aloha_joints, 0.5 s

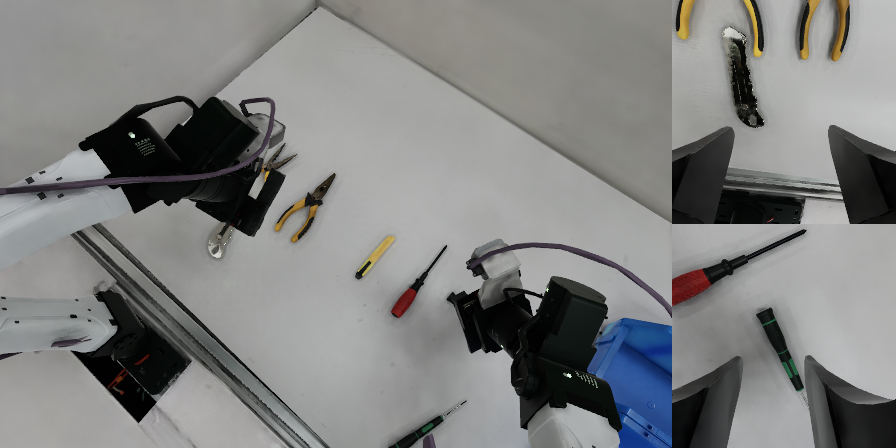R joints 20 103 69 -20 -26 -39, 391 -107 75, 35 60 -72, 90 -43 8, 51. L joints -10 75 63 -55 -8 -16, 268 275 138, 40 7 -91, 15 -99 -1, 78. Camera 155 -24 759, 28 24 -93, 63 -77 -1
[-0.176, 1.308, 1.093, -0.965, -0.140, -0.276, 0.88, 0.340, 1.801, 1.200, -0.349, -0.461, -0.673, 0.57]

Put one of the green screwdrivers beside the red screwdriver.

[-0.176, 1.308, 1.093, -0.965, -0.140, -0.276, 0.87, 0.445, 1.802, 1.196, -0.323, -0.055, -0.194, 0.58]
